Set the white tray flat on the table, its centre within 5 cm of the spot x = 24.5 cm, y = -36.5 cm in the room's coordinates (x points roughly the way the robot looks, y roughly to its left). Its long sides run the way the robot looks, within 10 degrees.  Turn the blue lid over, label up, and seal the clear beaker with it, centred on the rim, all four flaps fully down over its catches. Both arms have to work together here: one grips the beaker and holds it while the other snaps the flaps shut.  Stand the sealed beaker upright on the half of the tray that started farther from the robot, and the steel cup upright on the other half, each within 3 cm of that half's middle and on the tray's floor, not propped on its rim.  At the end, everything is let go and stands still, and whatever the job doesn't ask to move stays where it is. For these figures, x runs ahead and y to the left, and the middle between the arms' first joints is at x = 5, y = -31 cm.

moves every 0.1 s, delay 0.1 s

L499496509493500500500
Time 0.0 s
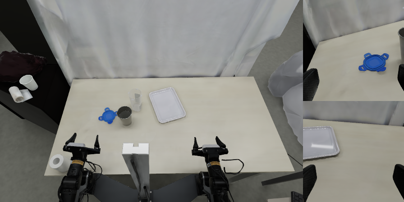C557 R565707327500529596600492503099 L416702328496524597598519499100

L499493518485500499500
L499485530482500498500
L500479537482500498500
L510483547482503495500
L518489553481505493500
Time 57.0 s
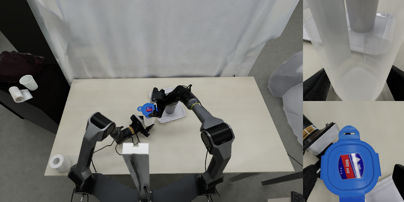C557 R497702369436576511515499599098 L494741369570536562566500425070

R499495501497530499500
R500500503496534498500
R500501504497536498500
R500500504497537499500
R501500504497538499500
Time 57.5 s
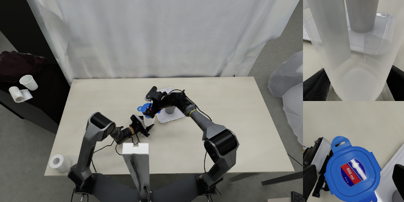C557 R494700368447579531554503584098 L494741369570536562566500425070

R501500504497538499500
R501499505497538498500
R501497506498537498500
R501499505498537498500
R503503504497538497500
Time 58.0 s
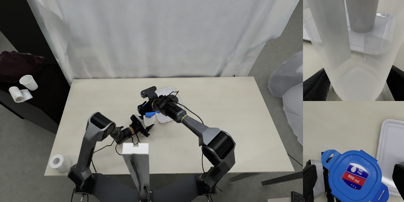C557 R492698370470581550589505546098 L494741369570536562566500425070

R503503503496538497500
R504504503497534497500
R505506503497529496500
R505509504498521496500
R505511504498515497500
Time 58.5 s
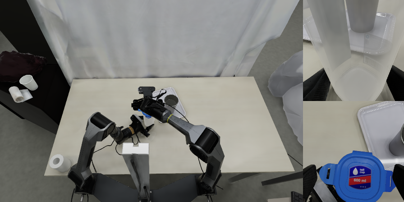C557 R491698371496584555600504501098 L494741369570536562566500425070

R505511503499508497500
R504509503500503497500
R504506502
R504504502
R503504501
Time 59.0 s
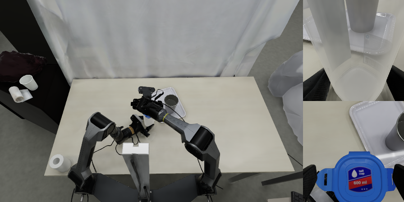C557 R491700372502584554600503491098 L494741369570536562566500425070

R503504501
R503504501
R503504501
R503504500
R502503500
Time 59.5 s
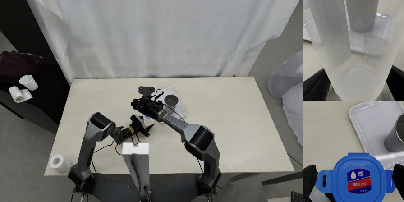C557 R492701372503584554600501492098 L494741369570536562566500425070

hold
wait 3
R501503502
R502507503
R502509504
R502510506
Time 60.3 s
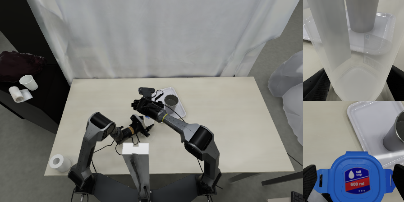C557 R492703372504584554600500492098 L494741369570536562566500425070

R501510507
R500511506
R500507505
R500507504
R500507504
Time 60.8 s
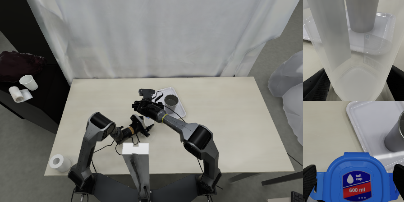C557 R493707373504584554600500493098 L494741369570536562566500425070

R500507503
R501509504
R501509505
R501510505
R500507504
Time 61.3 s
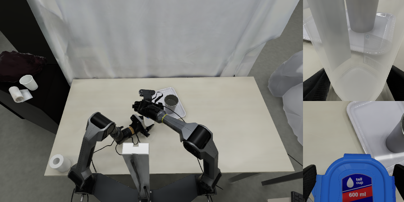C557 R493709374504584554600500493098 L494741369570536562566500425070

R500504502
R500502502
R500500502
R500500502
R500500502
R500500502
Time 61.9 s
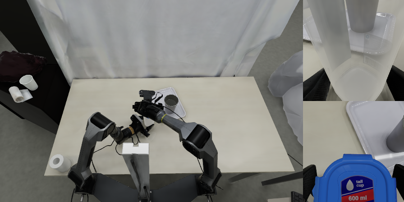C557 R493711374504584554600500492098 L494741369570536562566500425070

hold
hold
hold
hold
R500500500500500500477
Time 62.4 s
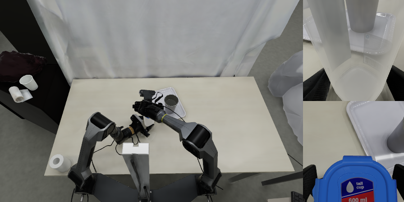C557 R493711374504584554600500492098 L494741369570536562566500425070

R500500500500500500477
R501500500500500500488
R499500499500500501490
R499500499500500501490
R499500499500500501490
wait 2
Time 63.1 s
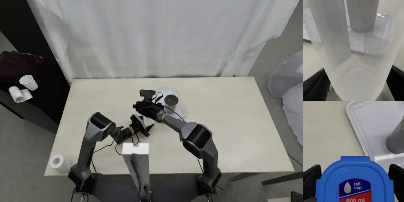C557 R493711375504584554600500492086 L494741369570536562567500425070

hold
hold
R500500500500500500514 L500500500500500500530
R500499500500500500514 L500500500500500500530
R500495500500500500510 L499500500500500500521
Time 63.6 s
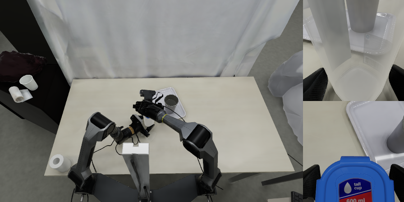C557 R493711375504584554600501492094 L494741369570536562567500425087

R500490500 L499500499
R500482500 L494497495499500500500
R500476500 L490495491
R501473498500495499500 L483488485499500501500
R502473496500491499500 L479480482499500501500
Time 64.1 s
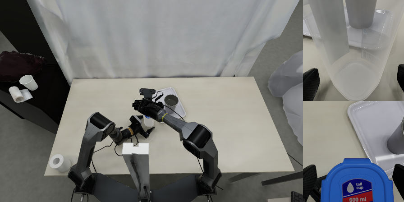C557 R493707375503584555600502492098 L492742366569538561566499425098

R503478494501483499500 L476472482
R503483494502477499500 L476469482
R504488492503470500500 L478466482
R503491490503466500500 L480464483501500499500
R503491488504465500500 L478465485501499498500
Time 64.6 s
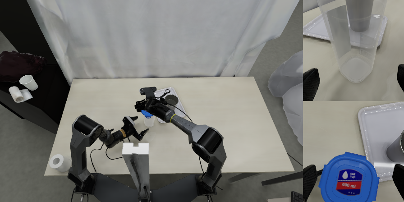C557 R494701372489583554598501519098 L483731359569538561566500425098

R502490486504465500500 L475467487501498498500
R502490486504469501500 L467473492501494499500
R502490486503473501500 L461479497501491499500
R502491489503481501500 L453487504500487499500
R501492491502487501500 L449493509500485499500
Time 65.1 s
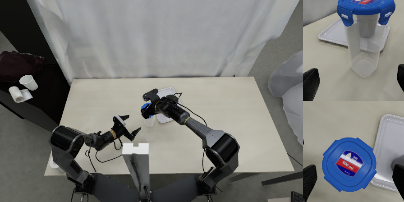C557 R497699366467582546582500558098 L471719356565536567571501430098

R500494495502493501500 L460496508500487500500
R499494499502496501500 L472497505500491500500
R499495501 L486496503501495499500
R499495501 L493497501
R500495501 L497497500
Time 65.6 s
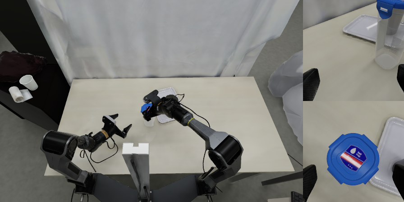C557 R497699364463582544577499564098 L458718358555537575580501440098

R500495501 L498497500
R500495501 L498496501
R500497501 L498496501
R500498501 L498496501
L499497501
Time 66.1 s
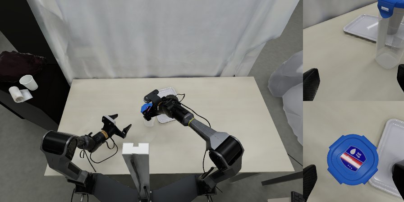C557 R497698364462581545576499565098 L457718358555537575580501441098

L499498501
hold
hold
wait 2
R496505503
R494512505
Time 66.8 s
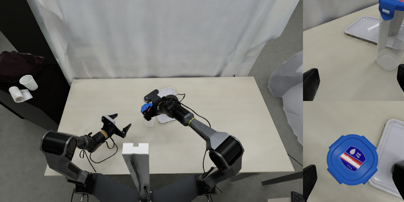C557 R497698364462581545576499565098 L457718358555536576581501441098

R492517507500501500500
R491523507
R491526505
R493525504
R495523503
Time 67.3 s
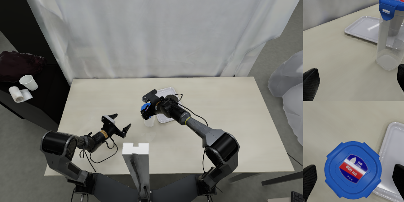C557 R494702367461580546577500564098 L457718358555536576581501441098

R497518501
R497516500
R498516500
R497517500
R497518500
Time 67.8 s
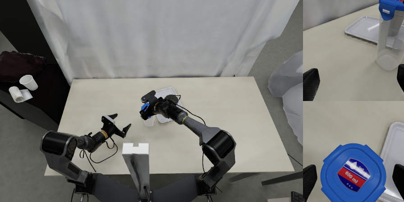C557 R493706369461580546577501564098 L457718358555536576581501441098

R497517500
R498516500
R499513499
R500511498
R500509497
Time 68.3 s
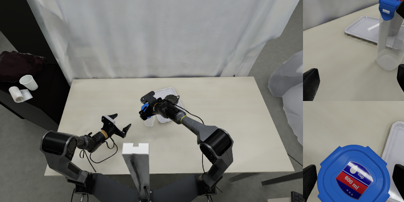C557 R492708370461580546577500564098 L457718358555536576581501441098

R500509497
R500509496
R500509496
R500508497
R500505498
R500503499
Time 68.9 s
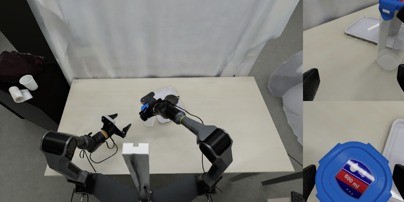C557 R492710369462581545577500564098 L457718358555536576581501441098

hold
hold
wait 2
R500500500500500500478
R500500500500500500478
R500500500500500500488
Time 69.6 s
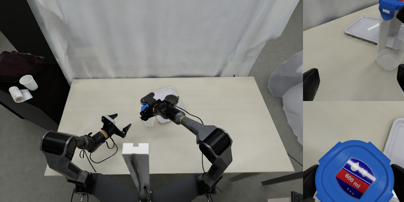C557 R492711369463581545577500564088 L457718358555536576581501441098

R500500500500500500490
R500499500500500500490
R500499500500500500490
R500497500
R500494500
R500487500
R500480500
R500474500
R500469500
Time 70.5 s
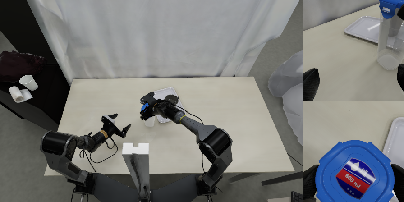C557 R492710369464582544577499564087 L457718358555536576581501441098

R499471500
R499475500
R499482500
R499486500
R498487500
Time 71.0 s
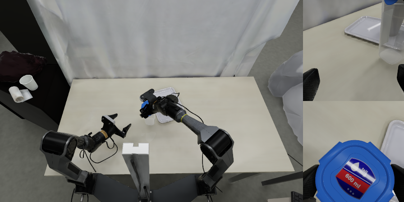C557 R493704369464582544577499564087 L457718358555536576581501441098

R498488500
R498488500
R498490500
R499493500
R499497500
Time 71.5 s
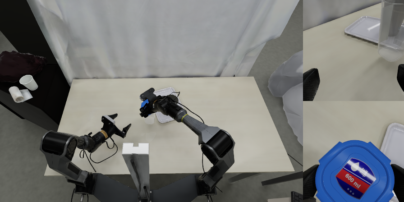C557 R492702369463581545577499564087 L457718358555536576581501441098

hold
hold
hold
R502494518500502500490
R504487535500504500490
R508486549500504500490
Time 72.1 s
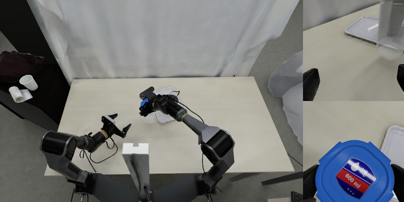C557 R492699372463581546577499564087 L457718358555536576581501441098

R514491555499504500490
R518497555498503499490
R519500555498503499490
R522502553499503499490
R524503553499503499490
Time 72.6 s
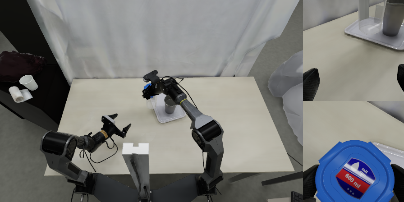C557 R496694394464580548580500560087 L457718358555536576581501441098

R529507550499504499490
R533510548498504499490
R537516539498505499490
R539520532498505499490
R533524521499505499490
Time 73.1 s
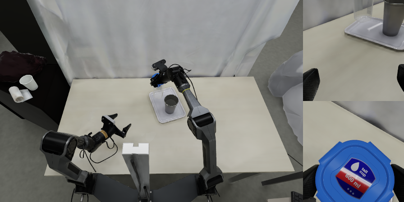C557 R508696413468581550583499555087 L457718358555536576581501441098

R526525515499504500490
R516526509
R508526506
R504525504
R503521504
